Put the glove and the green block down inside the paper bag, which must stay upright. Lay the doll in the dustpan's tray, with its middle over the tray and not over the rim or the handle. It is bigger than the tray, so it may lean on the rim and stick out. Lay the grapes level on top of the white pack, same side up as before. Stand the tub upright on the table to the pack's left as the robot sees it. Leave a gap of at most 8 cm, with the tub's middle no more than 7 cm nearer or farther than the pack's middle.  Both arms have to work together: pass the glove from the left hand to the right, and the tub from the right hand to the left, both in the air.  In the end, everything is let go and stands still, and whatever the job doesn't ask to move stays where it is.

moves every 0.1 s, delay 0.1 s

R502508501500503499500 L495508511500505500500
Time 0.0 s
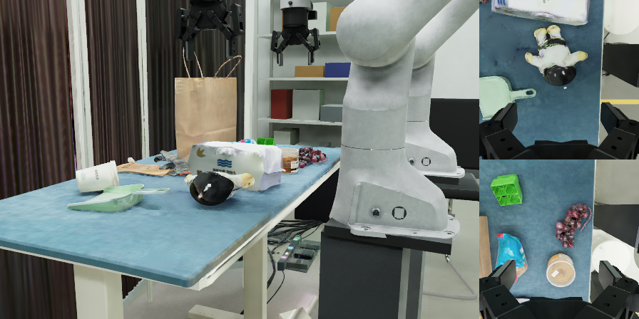C511 R540495599502600500591498459085e645408548 L483494488500600500590500456085e588408437

R504516501499507498500 L491515522500510500500
R504522502499508498500 L488521530500512500500
R502521503499507498500 L487519529501512500500
R503519502499508498500 L488517526501512500500
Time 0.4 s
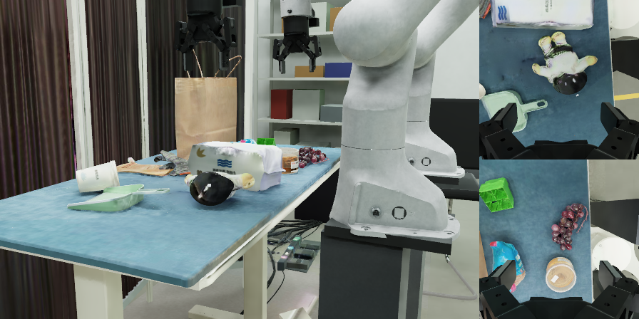C511 R542502599505600498587495451085e643407548 L479500497500600500583500444085e580404440

R503519502499508498500 L489518526500512500500
R503519502499507499500 L489519527500512500500
R503519501499508499500 L488518527501512501500
R503520501498508499500 L488518525501512500495
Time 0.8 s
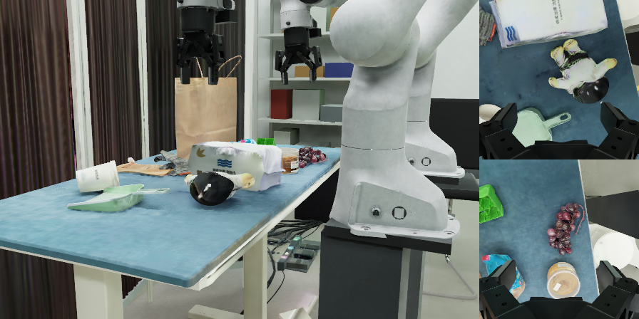C511 R544509600507600496580492441085e639406549 L475508508499600500571501429085e568401446

R503520502498507498500 L489519526501512500495
R503520502498508498500 L489519527500511500500
R503519502499508499500 L489519527500511500500
R503519501499507499500 L489519526500512500500
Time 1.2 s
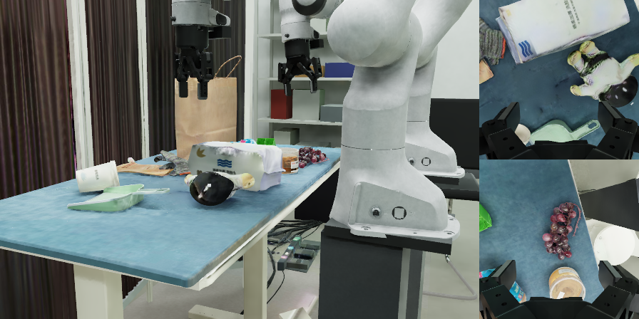C511 R545518600509599492573488432085e634404551 L470516519499600501557501418080e557401454

R504520501499507499500 L488519526501512500500
R503520501498508498500 L488520526501512500500
R503520502498508499500 L489520526501512500500
R502519501498508499500 L489521526501512500500
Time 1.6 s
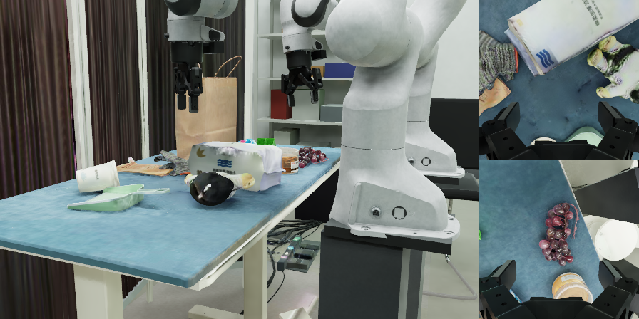C511 R547526600510599489564485425085e629402554 L466524529499600502541502409080e546402462

R502520501498508499500 L490521526500512500500
R503520500498507499500 L489521525500511500500
R503520501498507499500 L489521525501511500500
R502511501499505499500 L493512514501507500500
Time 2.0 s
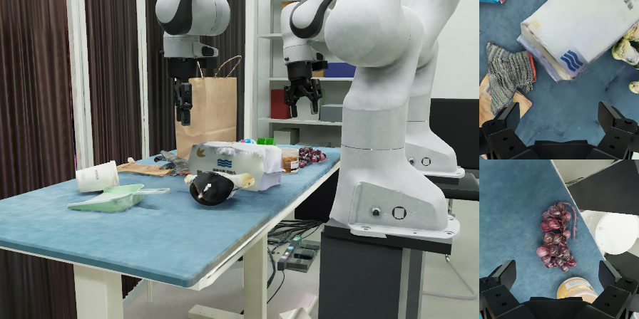C511 R549534600511598485555482419085e623401557 L462533540499600503524503403080e536406471

R501510501499504499500 L495512512500506499500
R500510500499505500500 L495511513500508500500
R501513500499505500500 L494516516500507500500
R501508501 L496511509500504500500
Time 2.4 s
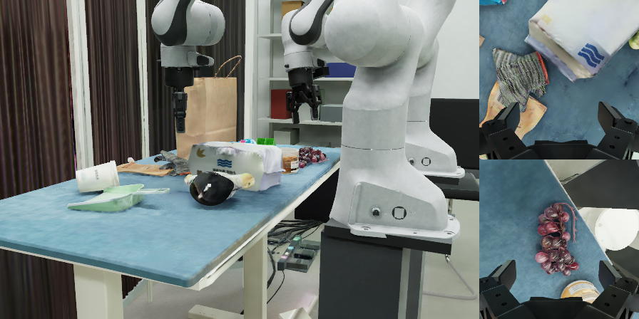C511 R549539600510598483549480415085e619401560 L459538545500600503513503401080e531409476

R500505500499502500500 L497506505500503500500
R501505500499503500500 L498506504500504500500
R501507500 L498510505500504500500
R500506500500502500500 L498510506500503500500
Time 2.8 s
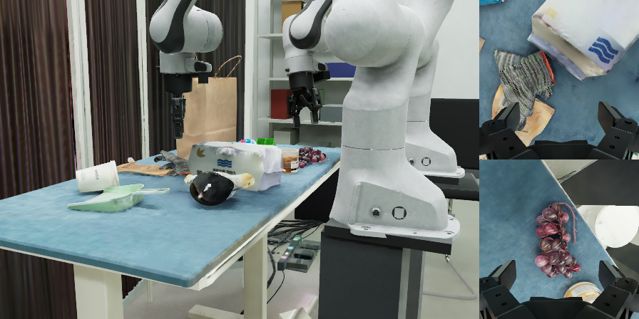C511 R550541600510598481546479414085e616401562 L458541548500600503508503400080e528411479

R500505499 L497506505500503500500
R500505500499502499500 L498505504
R500505500 L498507504500503499500
R499505500499502500500 L498507504500503500500
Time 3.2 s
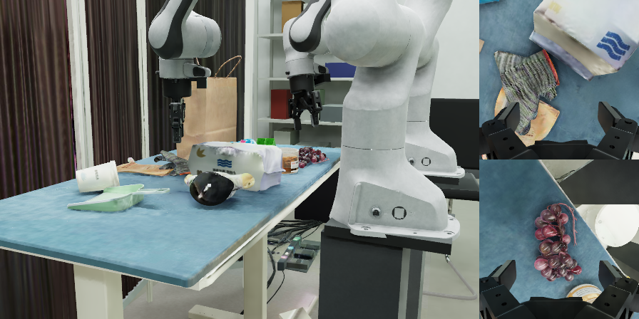C511 R550543600510598481544478413085e615401563 L457544550500600503504503400080e526413480

R499502500 L499504503
hold
hold
hold
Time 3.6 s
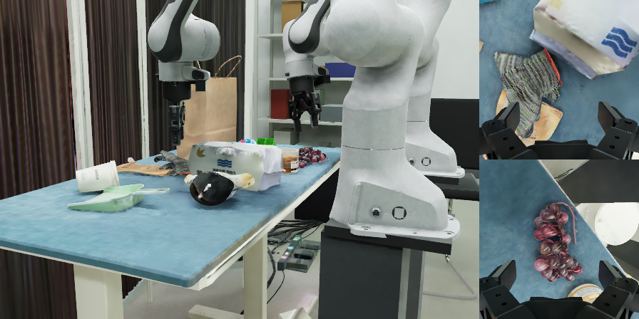C511 R550544600510597480543477413085e613401564 L457546550500600503502503400080e524414482

hold
R501506500 L497500504500495494500
R502511499 L494500508500489488500
R502515498 L492503511500488485482
R500514497500499500500 L494507511500488486482
R500513497 L500510510501488487485
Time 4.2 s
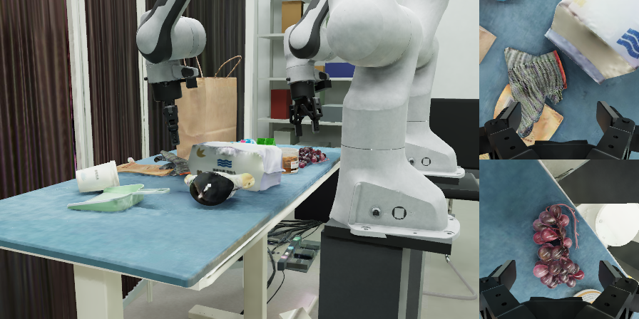C511 R551548599510597480543477413085e610401566 L455546553515599504518501402073e519418483

R501514497 L501510509502488487494
R502514498 L503513506502490488500
R501514498 L505516505503491489500
R500513497 L507521506502495494500
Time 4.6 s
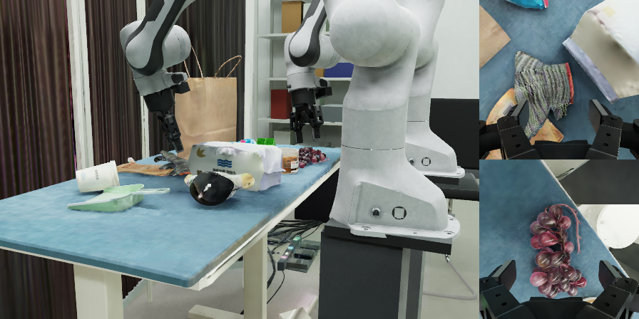C511 R551554598510597480544477413085e605401569 L456551555531594510534499406062e512424485

R500511497 L507522504
R500509498 L507519505
R501510498 L506515503
R501512497 L504512502
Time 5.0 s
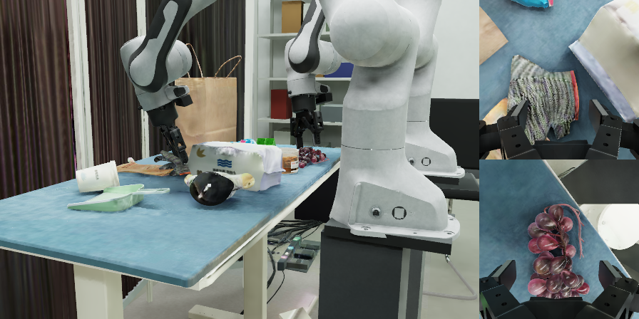C511 R552558598510597480544477413085e601402572 L460559557534593512537498407062e509428487

R501512497 L503510502
R500509498 L503509502
R499507498 L502508502
R499507498 L502507502
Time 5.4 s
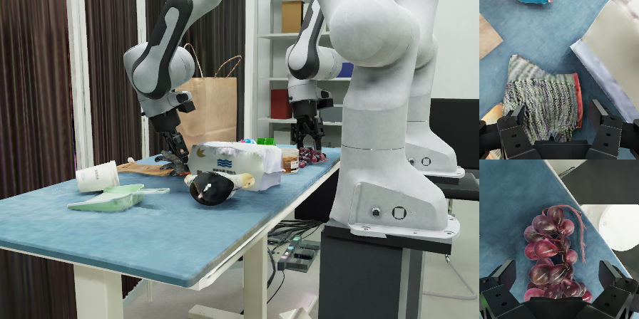C511 R552562597510597480544477413085e596403574 L461563557534593512537498407062e508429488

R500507498 L502508502
R500506498 L502507502
R499504499500499500460 L501505501501500500460
R499502499500499500460 L500502501501500500460
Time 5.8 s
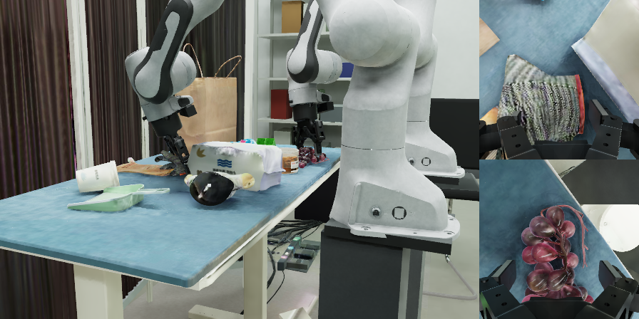C511 R553564596510597480544477413083e594404575 L462566557534593512537498407060e507430489

R499501499500500500460 L500501501500500500460
R499501500500500500460 L500501501500500500460
R499501500500500500460 L500501501500500500460
R500501499500500500460 L500501501500500500460
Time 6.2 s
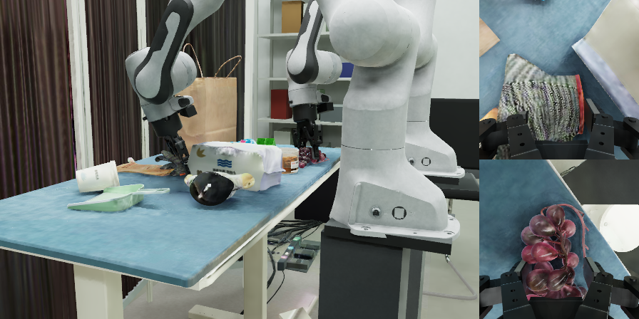C511 R553565596510597480544478413050e593404575 L462566558534593512537498407050e507430489

R500500499500500500460 L500501501500500500460
R500500499500500500460
R500500500500500500460
R501487499500499500460 L499488501
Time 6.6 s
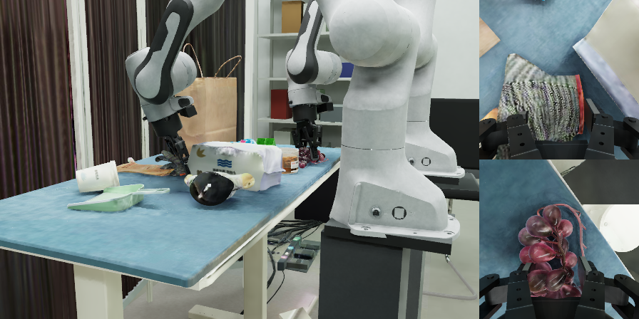C511 R552565596510597480544478413042e594404575 L462566558534593512537499407050e507430489

R501474499 L499475501501499499490
R504461494500491500490 L495466500502496496490
R508459490500484500490 L491468498503494493490
R508462484501482499490 L491474492504493491490
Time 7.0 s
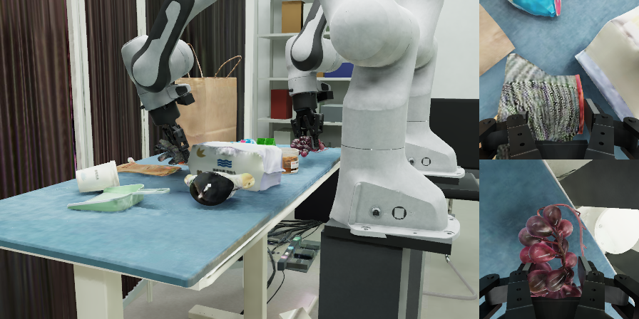C511 R553554594512597481553478418042e607401568 L460557559536592515541499409050e509427486

R504463481501482499490 L495474488505493491490
R499465477500482499490 L499472483505493492490
R496467476500482500490 L500472480505493492490
R492471475500482500490 L502475479505493492490
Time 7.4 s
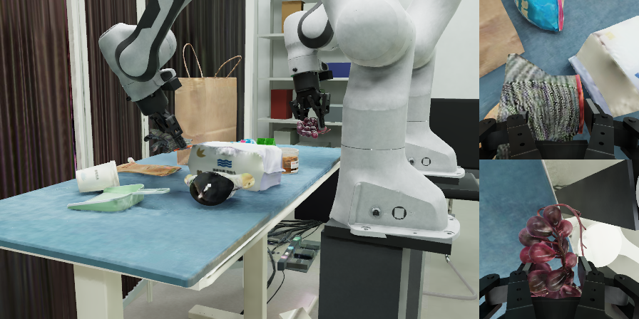C511 R553539586517598486574478436042e626402556 L457546553545585526551499414050e509424480

R490474473500483499490 L502477479506492493490
R488479473500484499490 L503477479506493493490
R486481474500484500490 L504477479506493493490
R486484474500484500490 L503479479505493493490
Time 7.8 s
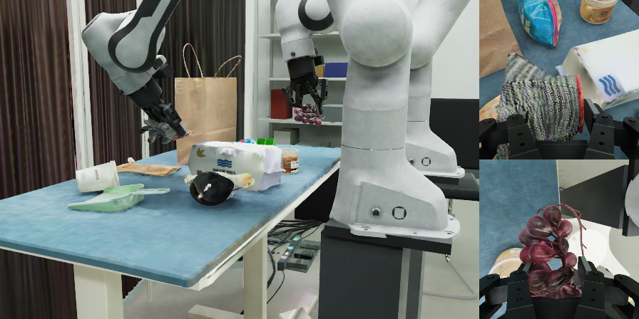C511 R548529574520598491588478458042e634403554 L458537545550578538561499421050e511419472

R485484474500485500490 L503480479505493494490
R483487474500485499490 L504480479506494495490
R482489474500485499490 L504480479506494495490
R480491475500485499490 L504480479506494494490
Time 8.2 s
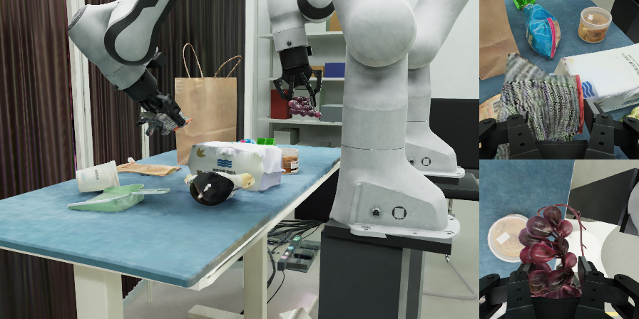C511 R542523563521598496596478480042e633403555 L458529536552570549569499427050e514415466

R480491475500485500490 L504481480506494495490
R479492476500485499490 L504482480506493495490
R478493476500484499490 L505482480506493495490
R477495477501484499490 L505482480506494496490
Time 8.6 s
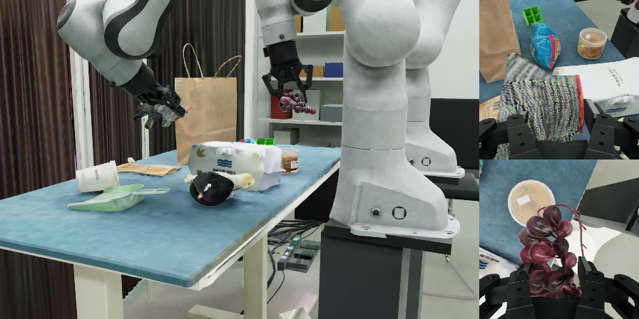C511 R533521551522598500598478503042e625402556 L459522528552561560576499435049e518412461

R477495478501485500490 L504482480506494496490
R476497478501485500490 L505482481506494496490
R475497479500485500490 L505483480507494496490
R473500480500485499490 L505483481507494496490
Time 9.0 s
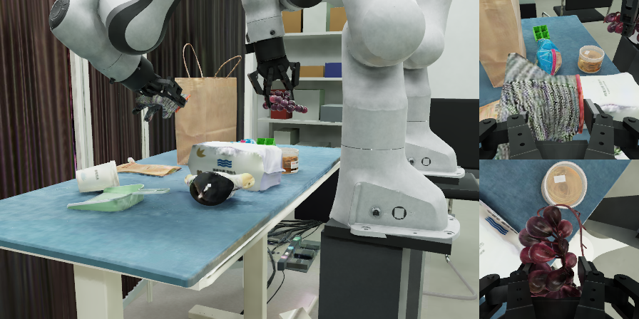C511 R523519540521598506594478527042e614401557 L460516520549552570582500443049e521409457

R473500480501485500490 L505483481507494496490
R472502482501484500490 L504484481506494497490
R472502483501484500490 L505484481506495497490
R482501493501492500490 L505490489504497498490
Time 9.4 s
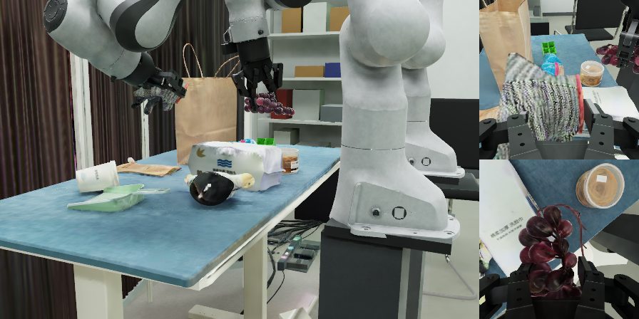C511 R512520531519598511585478549042e602402557 L461509512545542579587500451049e525408454

R483502496501493500490 L504491491503497499490
R483503497501490500490 L503490492504497499490
R479504493501491500490 L504488488504496498490
R487503498501496500490 L503493491503498499490
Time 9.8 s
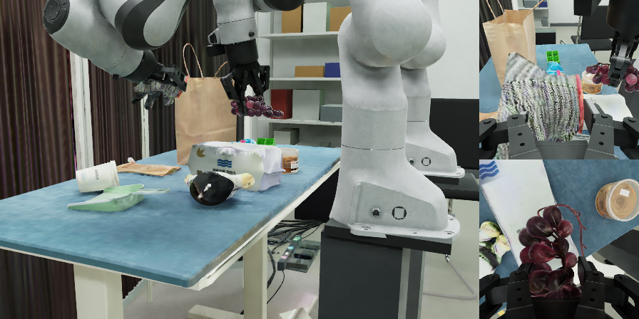C511 R505522527518598513577478560042e594403557 L461506508542537583589500455049e527407452

R491501503501496500490 L503495495502499500490
R491501504501495500490 L503494497502499499490
R489503503500495500490 L503493494502498499490
R490504503500496500490 L503494494
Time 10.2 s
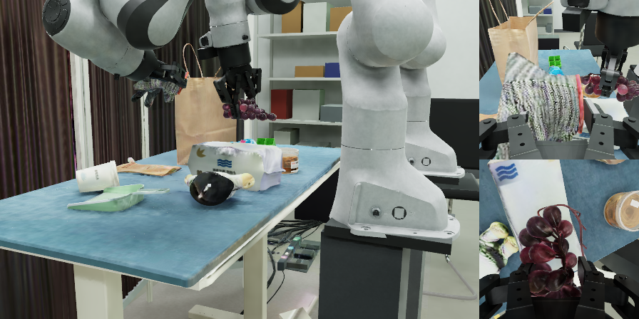C511 R501524527517597514573478565042e589405557 L462504505540534585591500458049e528406451

R492501505501497501490 L503494496502499500490
R493500504501497501490 L503495496
R492501503501496500490 L503495495502499499490
R492503503501497500490 L503495495502499499490
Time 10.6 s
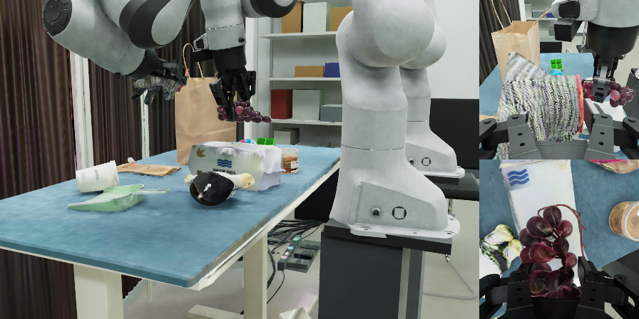C511 R498525527516598515569478569042e586406557 L462503504539532587591500459049e529406450

R494501503 L502496497
R498499503 L502498499
R499497503 L502498500
R499498503 L502498500
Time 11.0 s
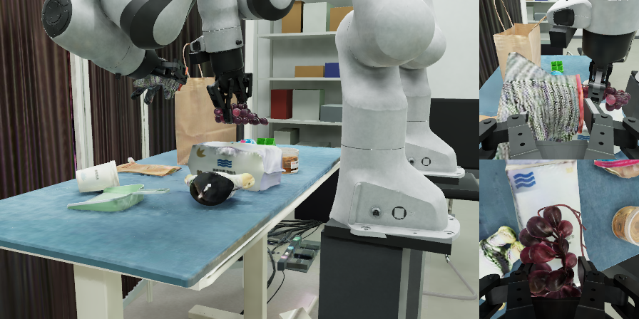C511 R496526527516598516568478570042e584407557 L462502503538530587592500460049e529406450

R499498503 L502498500
R499498503 L502498500
R500498503 L502498500
hold
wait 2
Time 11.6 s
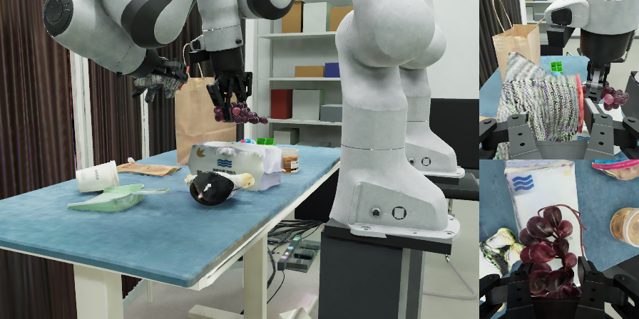C511 R496525528515597516568478570041e584407557 L462502503538530587592500460049e529406450

hold
R500510500
R500518500
R499518499
R498514500
R499509500
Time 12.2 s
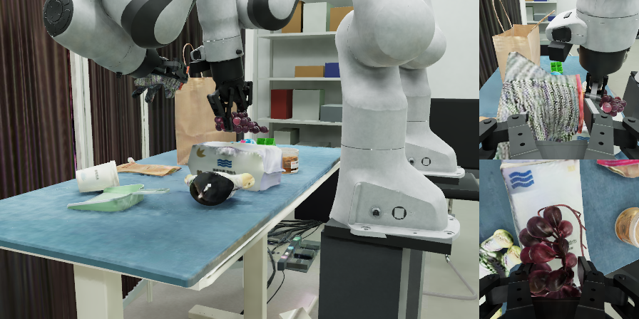C511 R496531528516597516568477570041e581408557 L462502503538530587592500460049e529406450

R500511499
R499510499
R498508500
R499507500
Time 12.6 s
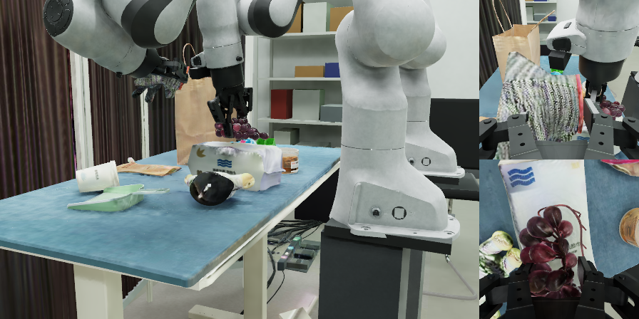C511 R497535528516597516568477570041e579409557 L463502503538530587592500460049e529406450

R499508499
R499507499
R499504500500499500531
R499502500500499500531
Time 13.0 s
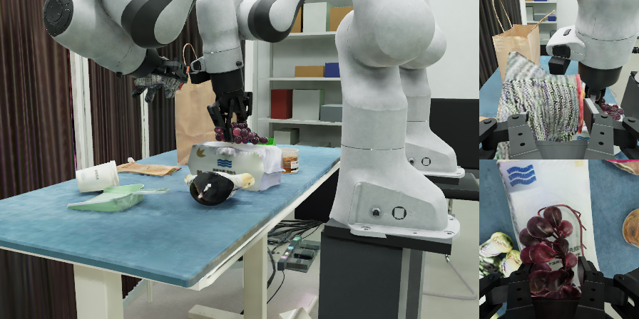C511 R496538528516597517568477570041e578409557 L463502503538530587592500460049e529406450

R499501500499500500531
R499501500499500500523
R500501499499500500515
R500501499500500500506
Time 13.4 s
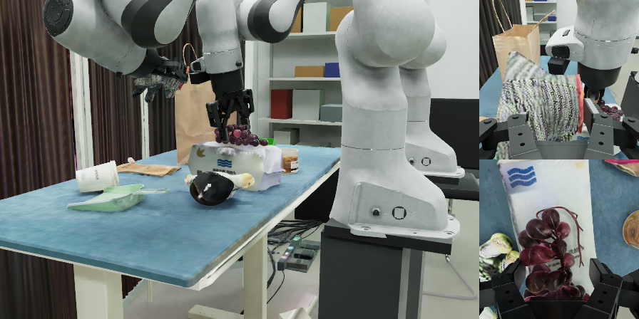C511 R496538528515597516567477570069e578409557 L463502503538530587592500460049e529406450

hold
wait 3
R497485498
R495471495
R494463494495504498500
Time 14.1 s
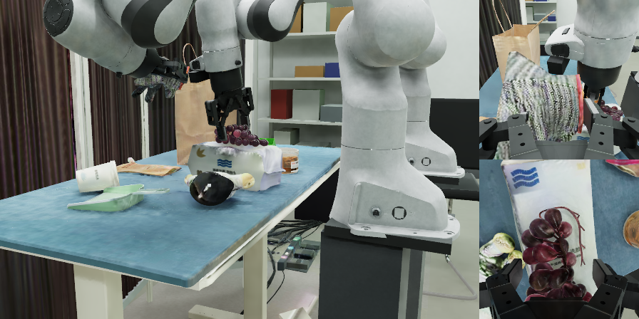C511 R495535527515597517567478570072e578409557 L463502503538530587592500460049e529406450

R495467496490508496500
R491475500486510496500
R490475500486511496500
R491474497486511497500
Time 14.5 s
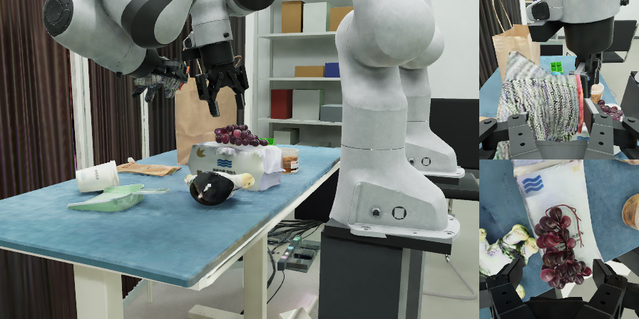C511 R491522526520598500575485564072e582407559 L463502503538530587592500460049e529406450

R490473498486511498500
R488475499486511499512
R489476499486511498512
R488476497486511499509
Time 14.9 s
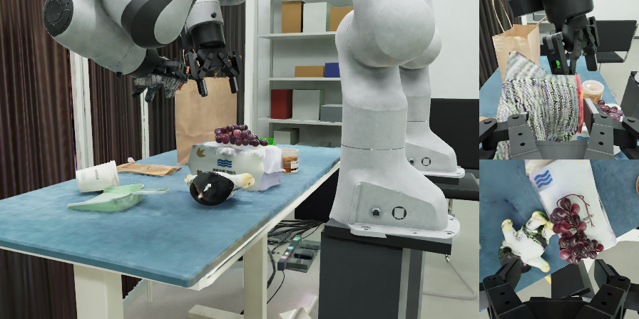C511 R486511525520595476586494551080e583407562 L463502503538530587592500460049e529406450

R487476497486511500500
R488476498487512500500
R488476498487512500500
R487477497487512501500
